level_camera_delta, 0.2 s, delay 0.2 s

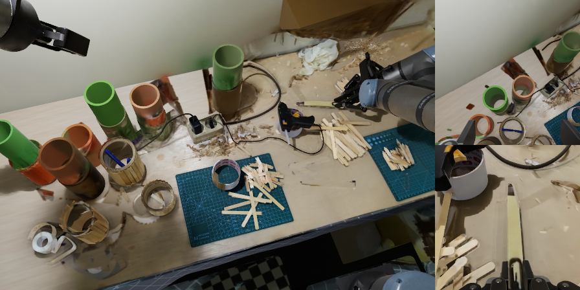R 400 981 617, -62 78 3, 6 1 100, 19. L -266 462 406, 10 88 47, 96 3 -27, 87. Camera 1010, 0 90 43, 100 0 0

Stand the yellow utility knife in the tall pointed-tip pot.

R459379458493521515481 L500500500500500500499
